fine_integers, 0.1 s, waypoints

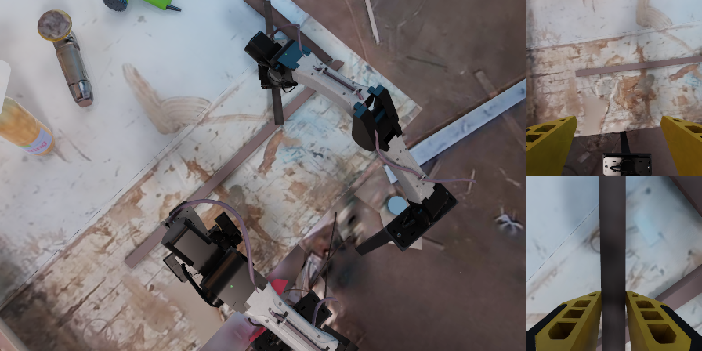R 541 -165 68, 28 -15 -95, -57 -82 -4, 23. L 274 269 318, 49 0 -87, 0 -100 0, 91. Camera 93 246 1276, 20 -17 -97, -64 -77 0
54138,-16539,6765,29054,-9153,4862,2318,27361,26923,31764,-30354,3,-7973,9143

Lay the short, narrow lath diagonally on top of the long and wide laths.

54641,-17139,3396,28318,-9820,4950,0,27366,26900,31789,-30413,61,-7949,9236
